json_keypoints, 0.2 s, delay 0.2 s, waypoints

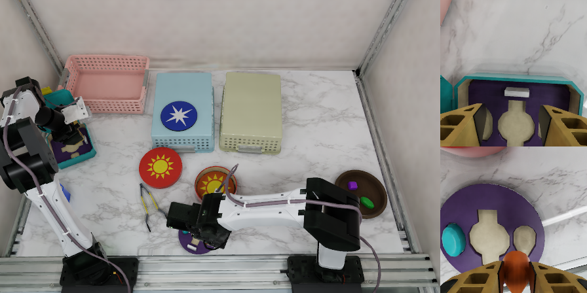R 91 11 55, 15 3 -99, -38 -92 -9, 21. L 419 432 69, 23 -31 -92, -89 -44 -8, 42. Camera -170 -2 969, 51 -2 -86, -1 -100 1
{"right": {"points": [72.9, 6.9, 173.5, 98.9, 29.9, 56.8, 83.3, -7.9, 53.1]}, "left": {"points": [391.3, 469.1, 180.0, 391.4, 418.7, 66.6, 447.2, 446.2, 71.7]}}

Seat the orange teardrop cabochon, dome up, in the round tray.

{"right": {"points": [72.3, 2.6, 165.8, 96.9, 17.4, 48.9, 88.9, -0.8, 46.6]}, "left": {"points": [391.6, 468.6, 180.2, 392.0, 418.8, 66.7, 447.5, 445.7, 72.1]}}
